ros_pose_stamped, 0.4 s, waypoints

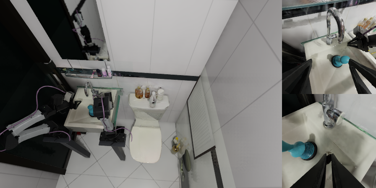R 319 -87 157, 50 56 -66, 75 -66 0, 11. L 244 98 292, 75 -34 -56, -40 -91 2, 89. Camera -338 -482 1302, 56 4 -83, 7 -100 0
right_pose: {position: {x: 0.3185, y: -0.0866, z: 0.1569}, orientation: {x: -0.831, y: -0.374, z: -0.376, w: 0.168}}
right_gripper: {position: 0.0113}
left_pose: {position: {x: 0.2441, y: 0.0978, z: 0.2920}, orientation: {x: 0.866, y: -0.179, z: 0.455, w: 0.103}}
left_gripper: {position: 0.0892}

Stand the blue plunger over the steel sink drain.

right_pose: {position: {x: 0.2766, y: -0.0731, z: 0.1608}, orientation: {x: -0.777, y: -0.458, z: -0.373, w: 0.220}}
right_gripper: {position: 0.0083}
left_pose: {position: {x: 0.2271, y: 0.1795, z: 0.3565}, orientation: {x: 0.898, y: -0.130, z: 0.417, w: 0.059}}
left_gripper: {position: 0.0781}
